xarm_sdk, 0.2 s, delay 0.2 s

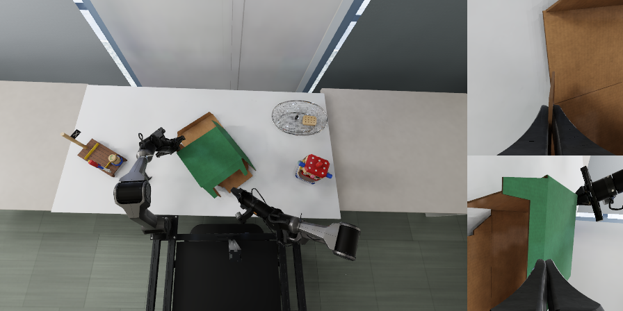R 157 -23 162, 54 73 -43, 26 34 90, 0. L 379 267 83, 28 -27 -92, 47 -80 38, 4. Camera 0 0 1108, 32 -2 -95, 3 -100 3
right.set_servo_cartesian([157.2, -23.4, 162.1, 115.2, -0.2, 143.3])
right.set_gripper_position(0)
left.set_servo_cartesian([379.1, 266.7, 82.6, 157.8, -6.0, 32.6])
left.set_gripper_position(31)

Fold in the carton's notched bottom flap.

right.set_servo_cartesian([157.1, -23.4, 162.1, 115.1, -0.2, 143.3])
left.set_servo_cartesian([404.5, 250.1, 92.8, 176.7, -13.9, 31.8])
left.set_gripper_position(0)
